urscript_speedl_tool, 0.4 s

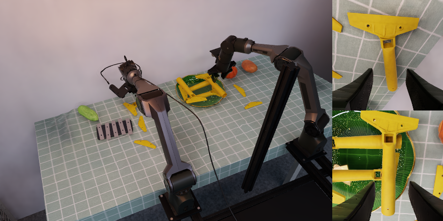R 249 906 1116, -7 98 18, 88 -2 47, 45. L -134 945 1040, 12 94 33, -69 -16 71, 45. Camera 1016, 0 71 70, 100 0 0

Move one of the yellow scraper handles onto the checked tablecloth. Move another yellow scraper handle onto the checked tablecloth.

speedl(in_tool([0.015, -0.006, 0.012, -0.02, -0.04, 0.04]), a=5) # right
rq_move(141) # right
speedl(in_tool([-0.004, 0.009, 0.014, 0.03, -0.04, -0.23]), a=5) # left
rq_move(140) # left
